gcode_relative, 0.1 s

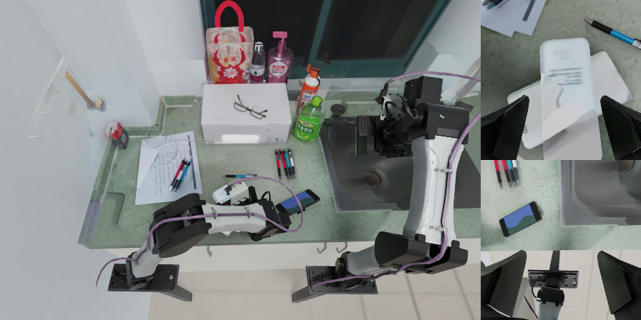R 280 -349 317, 47 3 -88, 1 -100 -3, 87. L 221 37 69, 74 46 -49, 51 -86 -4, 87. Camera -115 4 920, 52 1 -85, 1 -100 0

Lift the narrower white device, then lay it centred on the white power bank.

T2 G91 G1 X0.3 Y0.2 Z-4.3 A-0.1 B0.0 C0.3 S87.0
